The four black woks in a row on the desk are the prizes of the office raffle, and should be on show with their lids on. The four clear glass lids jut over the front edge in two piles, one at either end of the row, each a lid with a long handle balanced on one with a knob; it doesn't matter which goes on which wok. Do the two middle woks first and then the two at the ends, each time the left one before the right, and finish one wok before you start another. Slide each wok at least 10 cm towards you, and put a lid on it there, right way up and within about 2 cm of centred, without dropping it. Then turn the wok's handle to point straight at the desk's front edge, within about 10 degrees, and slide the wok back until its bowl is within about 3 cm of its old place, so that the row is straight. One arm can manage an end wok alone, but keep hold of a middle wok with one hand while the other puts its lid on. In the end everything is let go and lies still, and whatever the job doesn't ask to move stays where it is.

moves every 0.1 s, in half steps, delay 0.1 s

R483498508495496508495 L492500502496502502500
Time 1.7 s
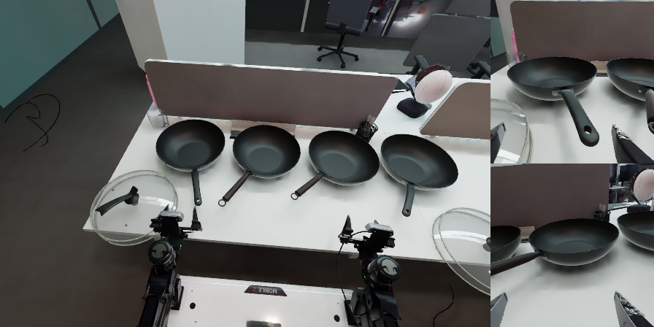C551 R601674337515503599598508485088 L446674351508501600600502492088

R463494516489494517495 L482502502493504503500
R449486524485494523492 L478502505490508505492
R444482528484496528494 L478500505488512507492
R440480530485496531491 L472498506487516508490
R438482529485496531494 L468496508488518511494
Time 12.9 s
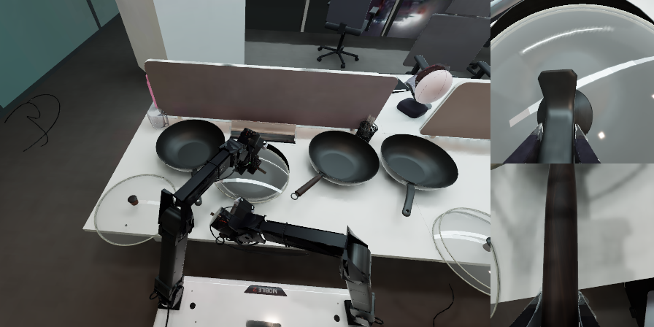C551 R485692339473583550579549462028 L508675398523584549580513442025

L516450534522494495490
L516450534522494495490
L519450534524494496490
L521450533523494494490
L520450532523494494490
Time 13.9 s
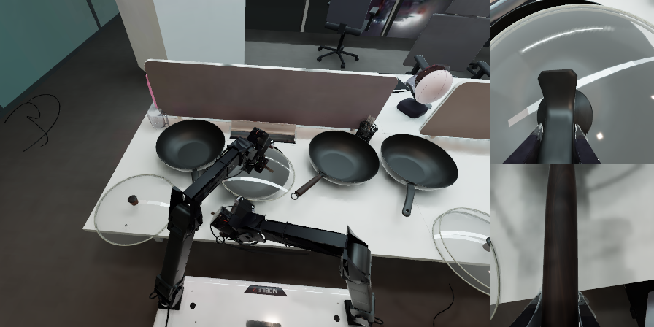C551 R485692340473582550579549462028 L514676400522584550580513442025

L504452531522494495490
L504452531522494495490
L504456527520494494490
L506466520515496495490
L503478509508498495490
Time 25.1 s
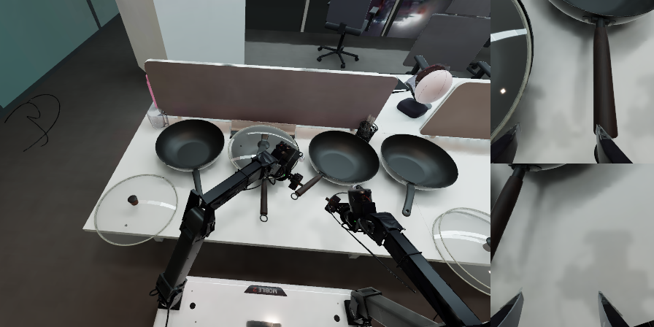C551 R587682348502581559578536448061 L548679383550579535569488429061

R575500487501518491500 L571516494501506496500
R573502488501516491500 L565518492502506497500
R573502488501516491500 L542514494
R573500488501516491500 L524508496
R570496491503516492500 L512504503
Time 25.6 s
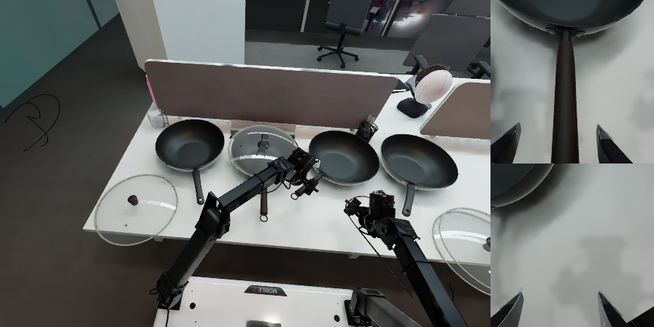C551 R605683344518580557571530436061 L563683381554578532564486425061

R572496492503516492500 L507502504
R572496492504516491500 L503504502
R572498492504516491500 L502504501
R572498492501516491500 L501504503
R574498493501518491500 L501504503
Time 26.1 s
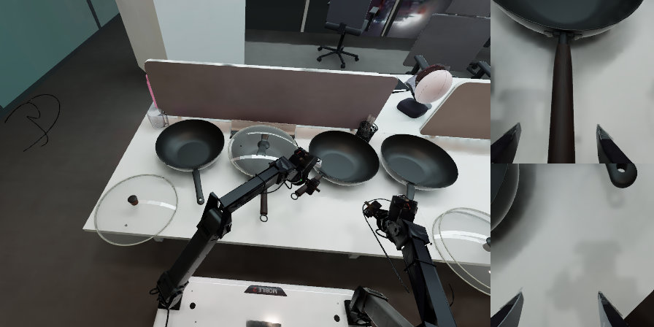C551 R623683341532578554562525426061 L564683381554577532565486425061

R571496494501518491500
R575490494504518491500
R579490492502518489500
R578490494502516489500
R578490494502516489500
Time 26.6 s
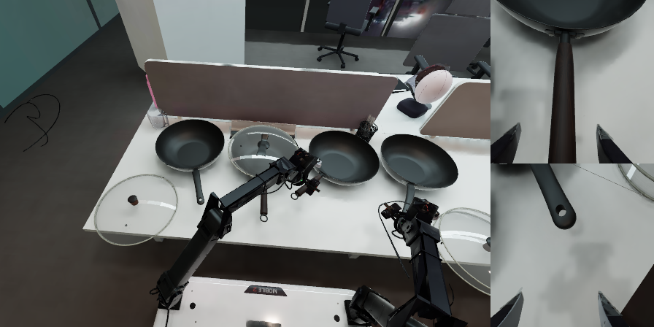C551 R641684337544577546551521417061 L564683381554578533565487425061

R578490494502518489500
R576490493500518488500
R579490492500520488500
R581490489500520488500
R580488490500520488500
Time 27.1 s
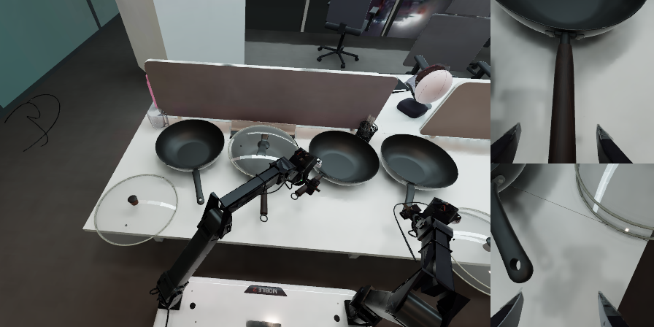C551 R658684335555574538539516410061 L564683381554578533565487425061

R580488490499520487500
R581488489499520487500
R580490488498520489500
R580490488498520489500
R581490486498522489500
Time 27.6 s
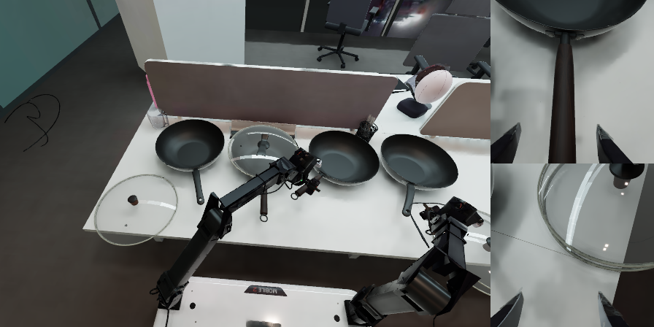C551 R677684332565572526526511404061 L564683381554578533565487425061

R581488486499522487500
R581488486500522488500
R581488486499522490500
R579490485498522489500
R577490484498522489500
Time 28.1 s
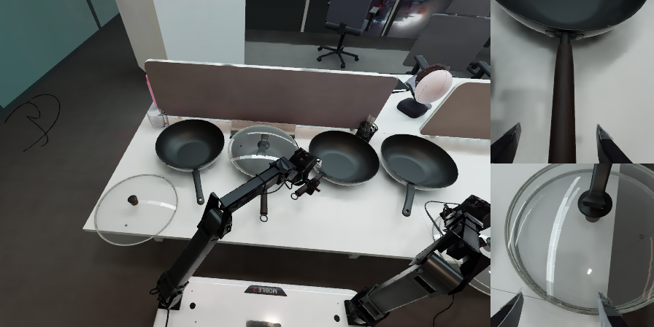C551 R695684329572568512511506401061 L564683381554578533565487425061

R580490483498522489500
R577488484498522489500
R573490483497522491500
R565490485498520492500
R553494484499518494500
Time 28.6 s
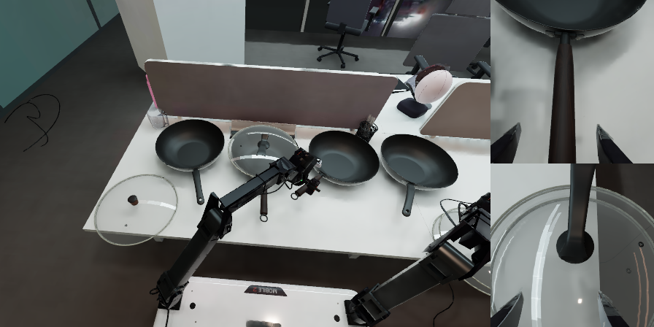C551 R713684326577564498496502400061 L564683381554578533565487425061

R542494487499514494500
R534494489499512494500
R520494491501508496500
R517494492499508497500
R520492491499508497500
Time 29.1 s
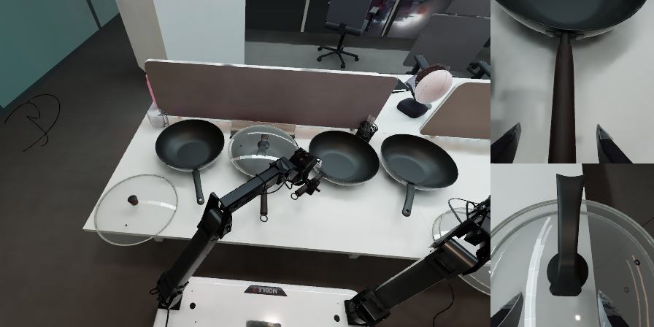C551 R721684324578562491488501401061 L564683381554578533565487425061

R520494491499508497500
R518494490501508496500
R517494492501508496500
R520492491501508496500
R514492493499506497500
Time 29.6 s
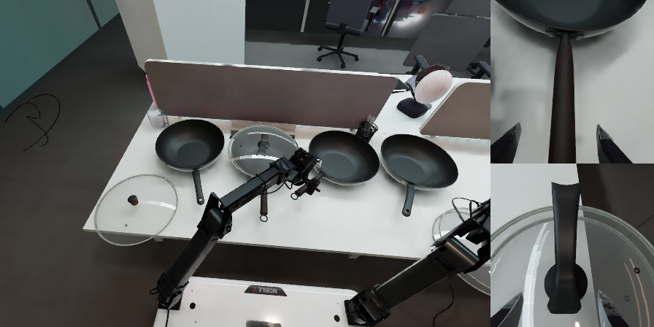C551 R725684323578561488485500401061 L564683381554578533565487425061

R507494493
R503494495
R505492496
R505494496
R503494495
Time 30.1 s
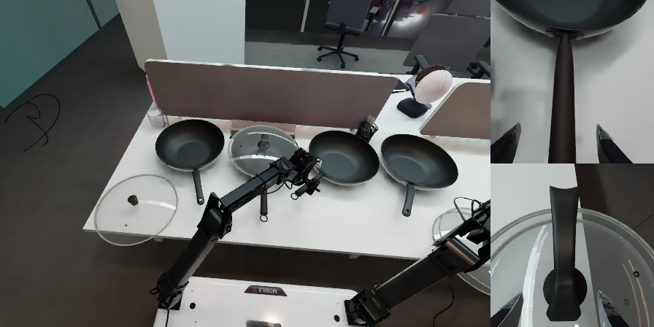C551 R726684323578561487484500401061 L564683381554578533565487425061

R502494497
R502496497
hold
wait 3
R511514502 L508514503
R521532501501498498500 L516530505
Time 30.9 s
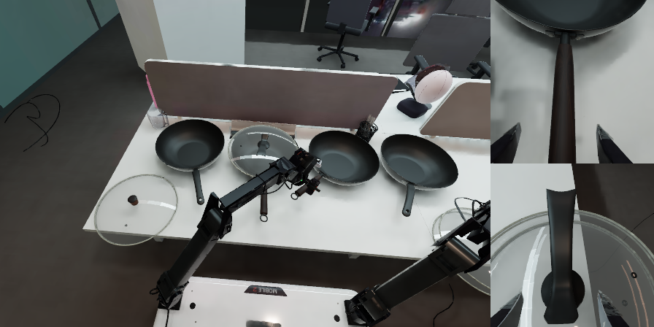C551 R726684323579560486483500402061 L564683382554577533565487425061

R524540499500498500495 L519538508498500499495
R523534498500496500495 L516534508498500499495
R519524503 L514524507
R516516505 L513514506
R511514505502498501495 L511510505501500498493
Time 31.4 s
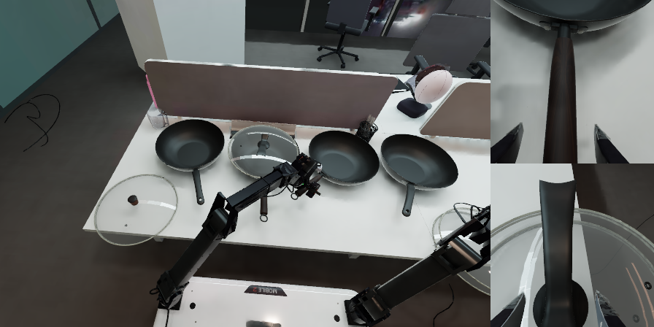C551 R731691321579559486482500402057 L567692383553578533566486426058

R509510504502498501495 L509510504501500498493
R508510503 L509510504
R508510503 L508510505
R507510504 L507510504
R507508504 L507508504
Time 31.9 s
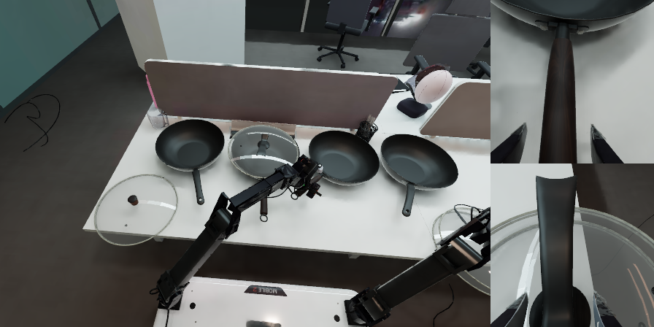C551 R733693321579560486482501402052 L569695384554578533565486426051

R504506505500496500460 L505502503500500500460
R504504505500496500460 L502500501500500500460
R501504506500496500463 L498500499500500500464
R501504503499498502476 L498500499500498500475
R501504503499498502476 L498500499500498500475
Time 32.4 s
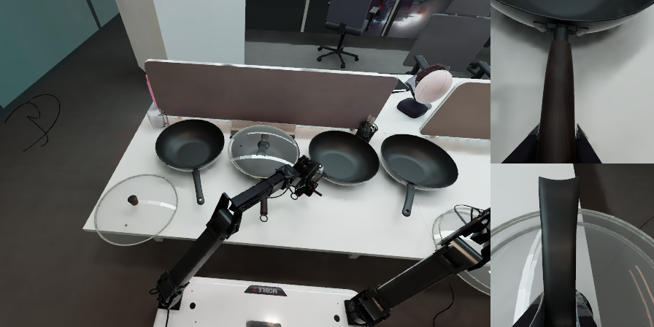C551 R734693321579559486482501402025 L570696385554577533565486426027

R499504502501498503476 L498498499500500500475
R499504502
R499504502
R499504502
R499504502
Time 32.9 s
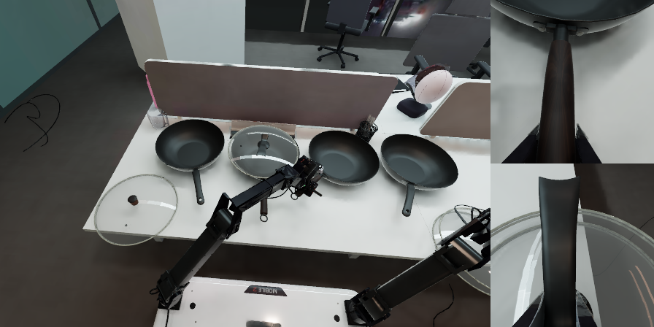C551 R734693321579559487483501402025 L570696385554577533565486426027

R499504502
R499504502
hold
R499484502 L505496484499494502490
R499466502 L512494467498490503490
R499472502 L518492450496486502490
R501474498 L522490440493488503490
R503474499500502493490 L527492436494488501490
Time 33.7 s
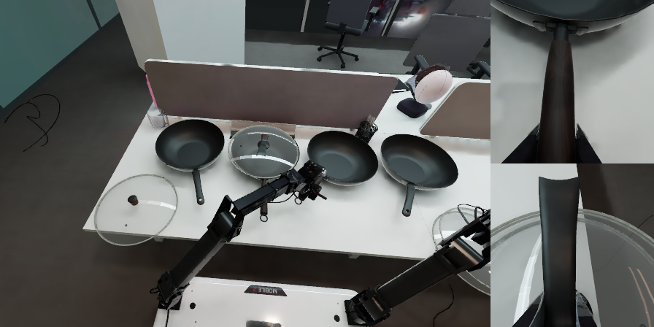C551 R733693321577563488484500401025 L572696380550578537572487431027

R503474499500502493490 L532492433496488499490
R503454499500498493490 L536490433497488498490
R503436499500496493490 L536490430497490498490
R498412506500490493490 L533490428498492496490
R502388508503486488490 L527490429499494494490
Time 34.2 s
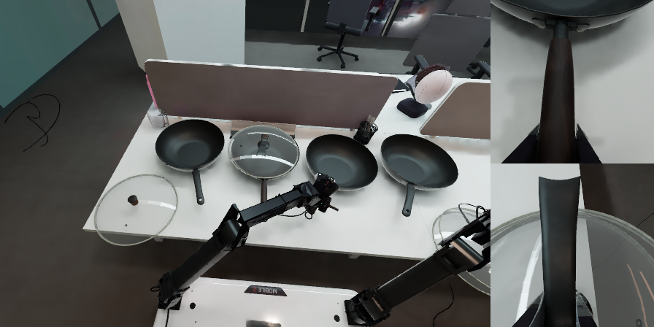C551 R731693322574566489488498401025 L576696367542581542581488442027

R498372513505484482490 L515490429
R499358516506484476490 L503490426498504496490
R487364523506482476490 L503490423498504496490
R476378532508480477490 L505490422499502494490
R465400539507478478490 L514490423499498494490
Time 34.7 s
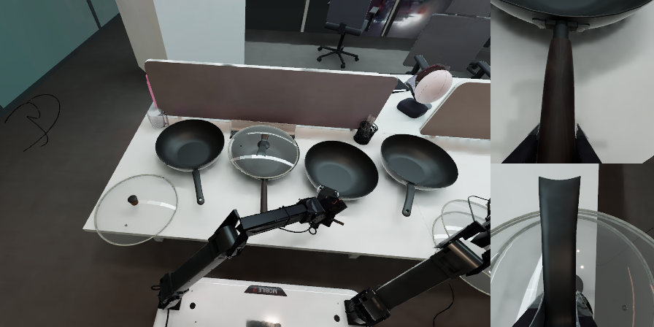C551 R725678325573568501503498400025 L575696353539580545584489446027

R458416542506476480490 L522490426499496494490
R456426545508476481490 L527490429499494494490
R457426548510478480490 L529490430499492494490
R458428546511480479490 L528490446499492494490
R459432545511480476490 L524490463499494494490
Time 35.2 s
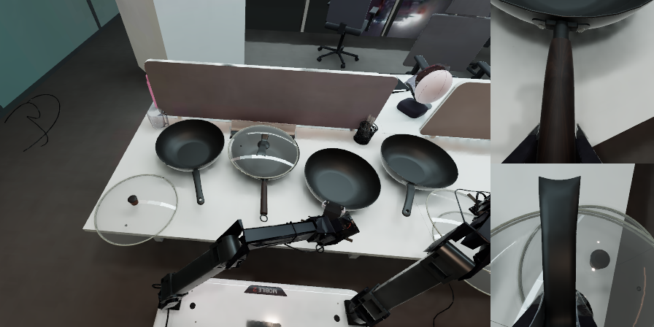C551 R710673335570569517524499403025 L577696339536580547587489453027

R459436548511480476490 L517490489502496494490
R460438550513480477490 L510490507504494493490
R459436552514480478490 L508488513507494493490
R459436552516480479490 L506488520507492493490
R458436554516480479490 L509488520507492493490
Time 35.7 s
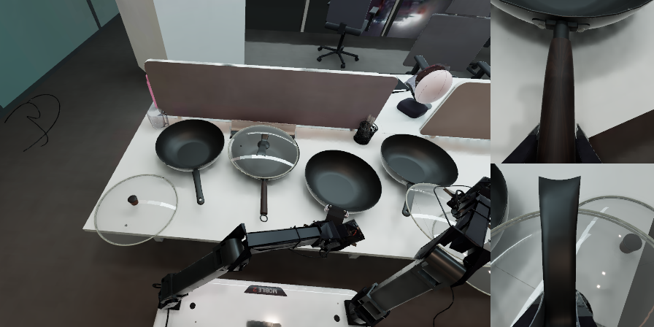C551 R694673343566570529541499409025 L578696336535580548588489454027

R458438554516480479490 L507488519507494493490
R460440555516480479490 L507488519507494493490
R458440556518478480490 L507488519507494493490
R456440557518478480490 L507486519507494493490
R457440555518480480490 L508486517507494493490
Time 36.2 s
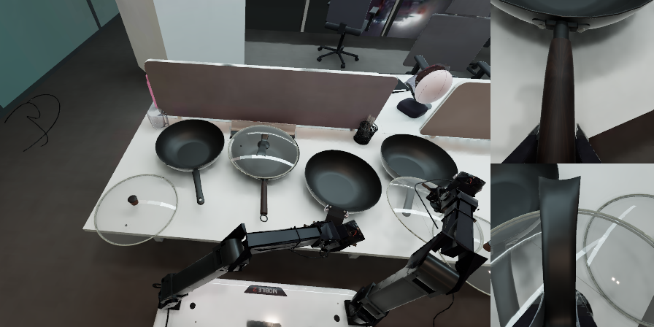C551 R679673352559570540556500417025 L578696336535580549589489455027

R456440557519480481490 L507488514506496494490
R455440559519478481490 L507488512506496494490
R455440559520478484490 L505490510505496496490
R455440559520480484490 L503490509505498496490
R452442559520480484490 L503492507
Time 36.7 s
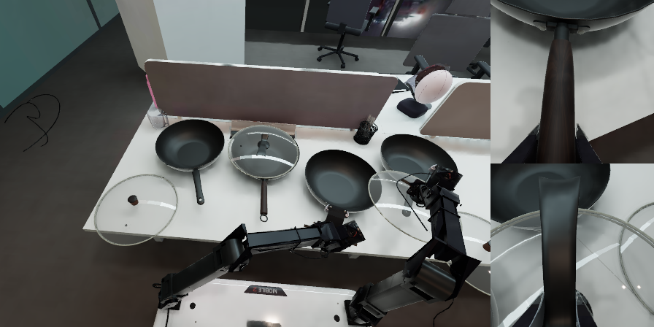C551 R664672362551569551570500429025 L579696337535579550589489455027

R452444559520480484490 L503492507
R453444560521480485490 L501492503
R453444560523478486490 L501494503
R451442561522478488490 L501494503
R448444562522478488490 L499494502
